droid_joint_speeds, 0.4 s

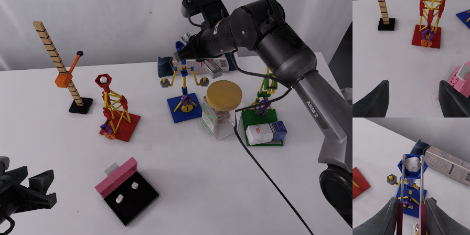R joints 31 113 -120 3 59 -2, 479 -44 291, 59 33 -73, 47 -88 -2, 27. L joints 29 44 -29 -49 49 62, 233 293 213, 78 -15 -61, -19 -98 0, 47. Camera 3 5 707, 58 1 -82, -4 -100 -4

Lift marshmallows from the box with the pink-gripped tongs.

[0.00, 0.07, -0.06, 0.00, 0.01, -0.01, 0.78, 0.00, 0.00, 0.00, 0.00, 0.00, 0.00, 0.54]
